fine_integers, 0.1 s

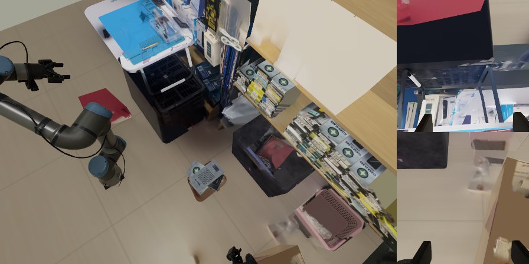R 371 -443 434, 51 2 -86, 1 -100 -2, 87. L 148 760 576, 84 4 -55, -2 100 4, 88. Camera 249 -277 1462, 26 36 -90, 82 -57 0
37077,-44292,43382,-30114,-151,-8205,8717,14758,76049,57647,83,21483,564,8760

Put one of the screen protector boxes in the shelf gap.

37077,-44292,43382,-30114,-151,-8205,8717,15831,75221,57264,910,21662,550,8760
